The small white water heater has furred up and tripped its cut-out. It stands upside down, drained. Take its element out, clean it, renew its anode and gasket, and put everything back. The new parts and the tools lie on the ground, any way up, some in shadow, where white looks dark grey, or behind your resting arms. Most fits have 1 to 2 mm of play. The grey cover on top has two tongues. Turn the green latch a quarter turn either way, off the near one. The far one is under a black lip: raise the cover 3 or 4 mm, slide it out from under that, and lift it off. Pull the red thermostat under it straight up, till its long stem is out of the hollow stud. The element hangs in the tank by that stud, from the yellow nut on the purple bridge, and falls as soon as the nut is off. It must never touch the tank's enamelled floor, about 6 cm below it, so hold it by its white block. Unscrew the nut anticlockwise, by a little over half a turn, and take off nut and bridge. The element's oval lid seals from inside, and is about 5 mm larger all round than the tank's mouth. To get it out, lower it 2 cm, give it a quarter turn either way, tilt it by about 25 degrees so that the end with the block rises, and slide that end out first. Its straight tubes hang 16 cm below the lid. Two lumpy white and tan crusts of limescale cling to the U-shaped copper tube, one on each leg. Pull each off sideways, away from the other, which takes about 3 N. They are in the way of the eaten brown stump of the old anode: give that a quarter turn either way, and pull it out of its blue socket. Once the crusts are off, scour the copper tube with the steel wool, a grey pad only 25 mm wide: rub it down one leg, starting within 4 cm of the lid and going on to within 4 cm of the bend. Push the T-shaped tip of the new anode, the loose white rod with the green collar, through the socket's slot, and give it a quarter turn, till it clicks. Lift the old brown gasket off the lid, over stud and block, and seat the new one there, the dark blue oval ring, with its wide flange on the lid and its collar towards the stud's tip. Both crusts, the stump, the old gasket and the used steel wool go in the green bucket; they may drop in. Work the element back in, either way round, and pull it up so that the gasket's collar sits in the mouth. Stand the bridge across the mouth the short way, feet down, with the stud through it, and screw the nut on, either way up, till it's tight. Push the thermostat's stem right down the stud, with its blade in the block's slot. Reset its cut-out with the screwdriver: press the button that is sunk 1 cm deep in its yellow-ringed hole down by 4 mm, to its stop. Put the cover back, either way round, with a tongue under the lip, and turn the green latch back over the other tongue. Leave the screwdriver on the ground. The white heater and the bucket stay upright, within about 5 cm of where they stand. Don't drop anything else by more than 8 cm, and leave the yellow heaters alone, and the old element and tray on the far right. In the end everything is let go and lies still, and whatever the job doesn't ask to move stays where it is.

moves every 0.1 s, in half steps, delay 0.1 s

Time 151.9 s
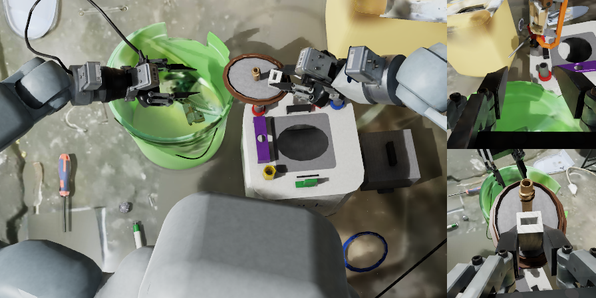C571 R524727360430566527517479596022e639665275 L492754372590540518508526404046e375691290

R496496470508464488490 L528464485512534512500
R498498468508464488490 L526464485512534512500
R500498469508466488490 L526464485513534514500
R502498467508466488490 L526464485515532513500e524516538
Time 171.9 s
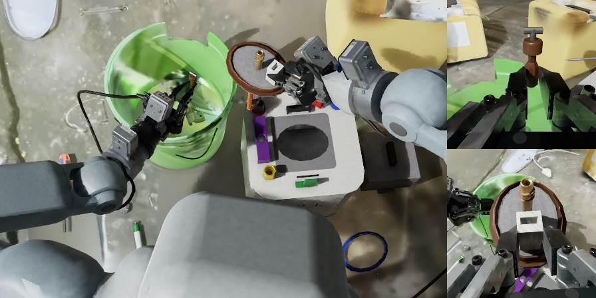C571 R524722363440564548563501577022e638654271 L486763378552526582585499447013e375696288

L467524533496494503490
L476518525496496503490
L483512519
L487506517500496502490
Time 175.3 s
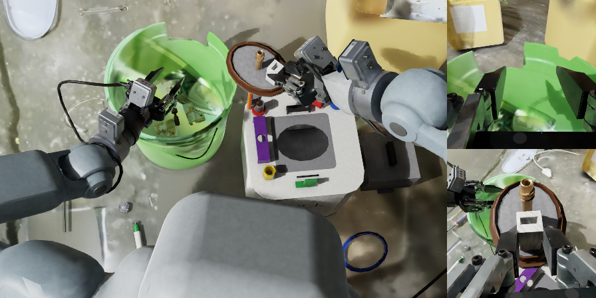C571 R524722363440564548563501577022e638654271 L473770383545533583588499453050e374694286

L475504454486498503500
L465502445484498503500
L458504437482496503500
L463506436482496503500
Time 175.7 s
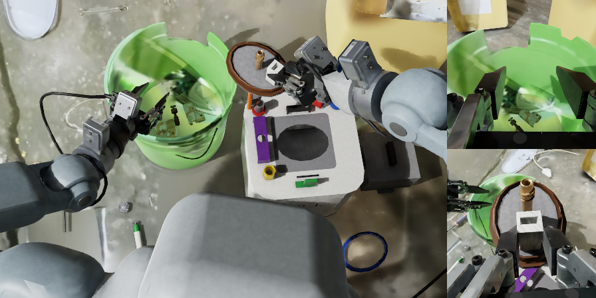C571 R524722363440564548563501577022e638654271 L466771374542543580589497455050e370685278

L461506434482496503500
L459508434482496503500
L461514436481496506500
L461522436479496506500
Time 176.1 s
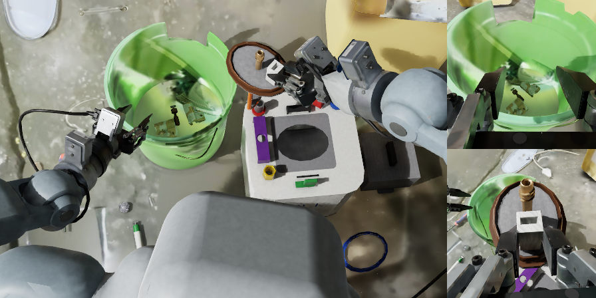C571 R524722363440564548563501577022e638654271 L459772363539552576590494458050e368676270

L462522438478496504500
L463536446477494506500
L468546451477492506500
L471550455477494506500
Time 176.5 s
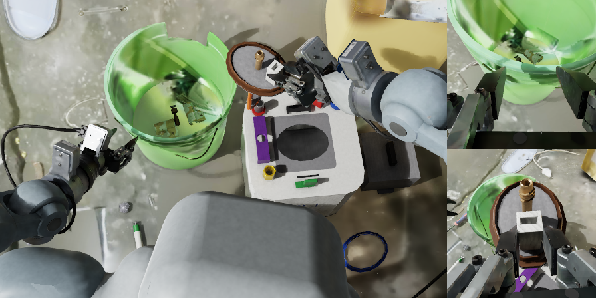C571 R524722363440564548563501577022e638654271 L451780350533566567593491463050e368669265

L472558460479494508500
L476566470479494508500
L480572471479494508500
L481570475481494508500
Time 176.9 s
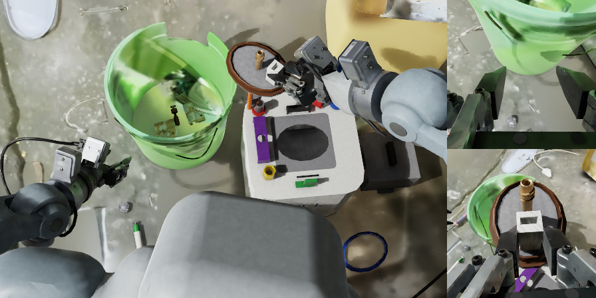C571 R524722363440564548563501577022e638654271 L446792344527577558594491468050e368672267

L485572474479494508500
L485572476479494508500
L486572478481494508500
L484572479481494510500
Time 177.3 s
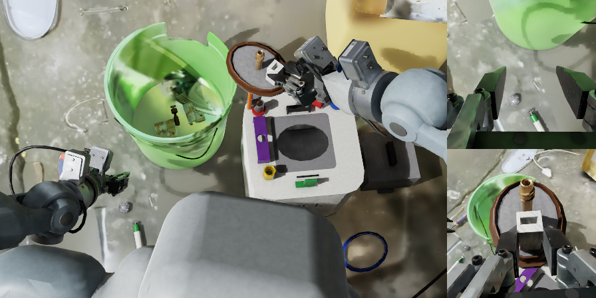C571 R524722363440564548563501577022e638654271 L444806339520586547596492473050e369680273

L483572477479494510500
L484572479479494508500
L482572479481492508500
L480572479481492508500e511554514
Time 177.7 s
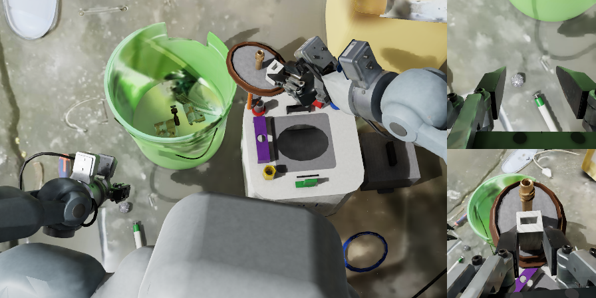C571 R524722363440564548563501577022e638654271 L441821335513592536598494479050e371689279

L484568479481494508500e512552508
L485556485485494507500
L488544490489496506500
L490536492491498506500
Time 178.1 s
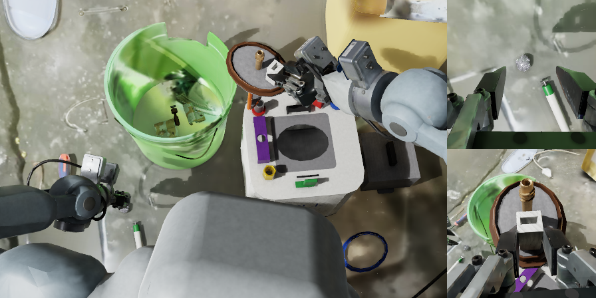C571 R524722363440564548563501577022e638654271 L439832330508596525598497483050e373697282

L493528493493498503500
L495522493494498503500
L493520493494498503500
L496518491
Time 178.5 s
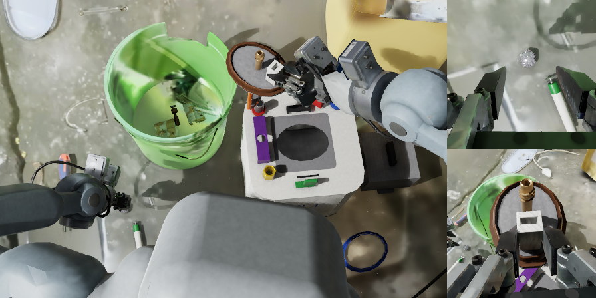C571 R524722363440564548563501577022e638654271 L438837330506597522599498484050e375701284

L495516493496498503500
L497516493494498503500
L497516493
L495512497
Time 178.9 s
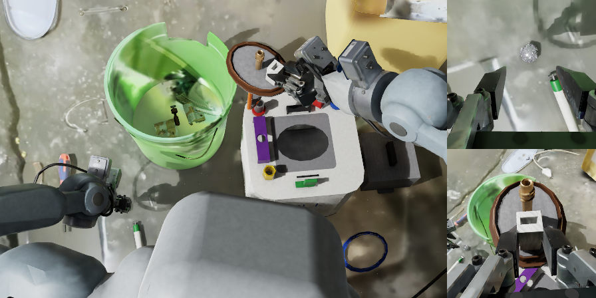C571 R524722363440564548563501577022e638654271 L438839328504598519599499485050e376703285

L497506496
L499502496
L500502498
hold
L507524505498504500500
L512546510498508500500
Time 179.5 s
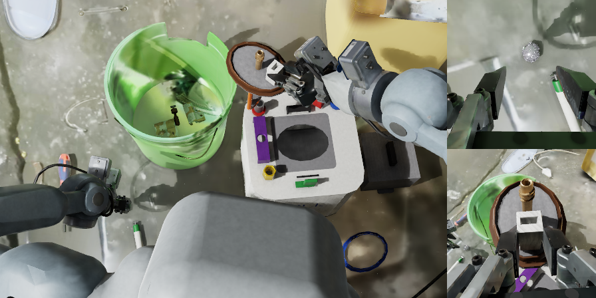C571 R524722363440564548563501577022e638654271 L438842329504598519599499484050e377705285

L507536507498506500500
L500532508498504500500
L504534509500506500500
L503528507
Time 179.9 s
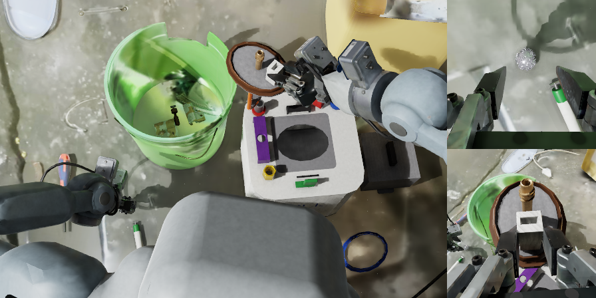C571 R524722363440564548563501577022e638654271 L440849330505598518598499479050e379710288

L499524504
L499524504
L498524502
L498514500
